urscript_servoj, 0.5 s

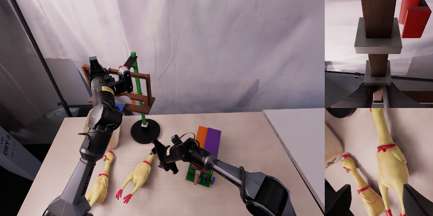R joints 45 105 -83 16 39 82, 309 76 190, 29 51 -81, -63 -54 -56, 59. L joints -26 93 -114 61 49 39, 433 251 580, 96 29 1, 1 0 -100, 12. Camera -63 51 894, 70 -1 -71, -3 -100 -2
servoj([0.7923, 1.8376, -1.4553, 0.2734, 0.6867, 1.4301]) # right
rq_move(103) # right
servoj([-0.4606, 1.6318, -1.9940, 1.0625, 0.8542, 0.6877]) # left
rq_move(225) # left

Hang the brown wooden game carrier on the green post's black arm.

servoj([0.8284, 2.0207, -1.5565, 0.0444, 0.6173, 1.5076]) # right
rq_move(101) # right
servoj([-0.4713, 1.6870, -2.0610, 1.0960, 0.9308, 0.6721]) # left
rq_move(255) # left
